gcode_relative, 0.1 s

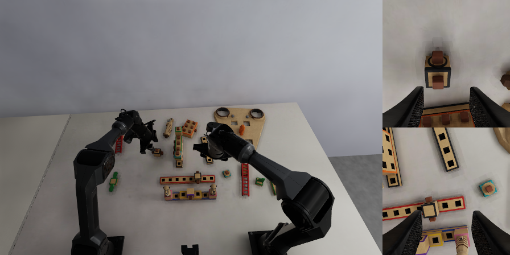R 299 -115 200, 30 5 -95, -19 -98 -11, 49. L 442 154 74, 2 -27 -96, 98 -17 7, 46. Camera -96 -35 887, 62 0 -79, -3 -100 -3

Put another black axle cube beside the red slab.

T1 G91 G1 X0.0 Y0.0 Z0.0 A0.0 B0.0 C0.0 S49.3
T2 G91 G1 X-0.2 Y-1.1 Z-4.0 A-0.1 B-0.2 C-0.1 S45.4
